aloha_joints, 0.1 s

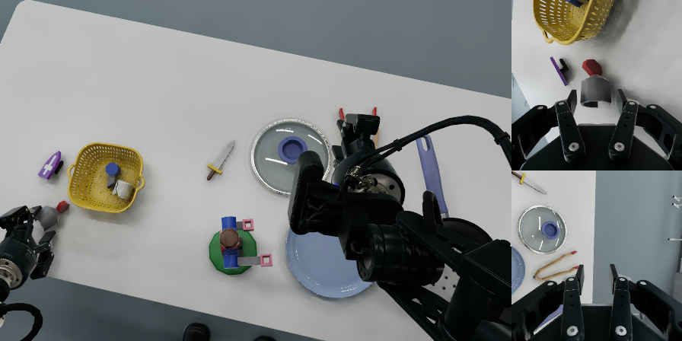R joints 132 -28 -36 105 -102 32 -1, 458 -104 348, 68 18 -71, 72 1 69, 37. L joints -10 56 -15 -96 -28 21 -31, 291 421 33, 67 10 -74, -65 -40 -65, 58. Camera 205 -28 992, 27 5 -96, 19 -98 0
[-0.178, 0.978, -0.261, -1.683, -0.487, 0.373, -0.547, 0.66, 2.311, -0.488, -0.632, 1.835, -1.773, 0.564, -0.018, 0.41]

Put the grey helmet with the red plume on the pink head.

[-0.179, 0.981, -0.262, -1.676, -0.478, 0.366, -0.537, 0.21, 2.311, -0.488, -0.632, 1.835, -1.773, 0.564, -0.018, 0.43]
